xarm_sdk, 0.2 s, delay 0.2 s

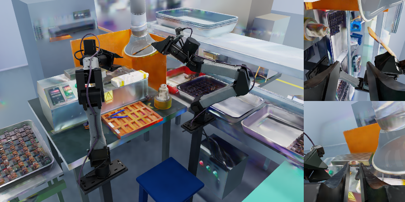R 266 -197 431, 88 25 40, 40 -86 -32, 15. L 345 -17 352, 33 -90 -27, 0 -29 96, 44. Camera -691 588 828, 67 -53 -52, -62 -78 0
right.set_servo_cartesian([265.6, -196.5, 431.0, -39.0, -58.9, -120.5])
right.set_gripper_position(151)
left.set_servo_cartesian([345.5, -17.2, 352.3, 105.9, -5.7, 18.5])
left.set_gripper_position(425)

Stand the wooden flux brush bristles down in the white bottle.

right.set_servo_cartesian([258.2, -215.8, 371.1, -93.8, -69.6, -67.8])
right.set_gripper_position(0)
left.set_servo_cartesian([319.9, -28.5, 324.9, 104.9, -30.2, 11.7])
left.set_gripper_position(428)
